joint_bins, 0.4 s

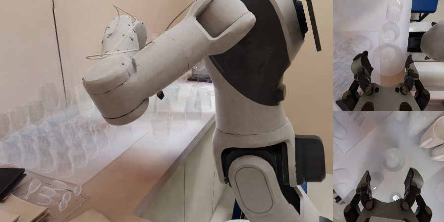R joints -62 -38 73 -99 -28 -30 64, 475 -261 130, 42 50 -76, 76 -65 0, 97. L joints 36 -40 -38 -128 15 -24 -76, 284 67 193, 1 -50 -87, -100 -1 0, 93. Camera -185 946 509, 39 -85 -35, -91 -41 -1

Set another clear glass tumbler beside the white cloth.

90 156 153 102 142 139 121 201 93 103 151 156 126 150 129 132
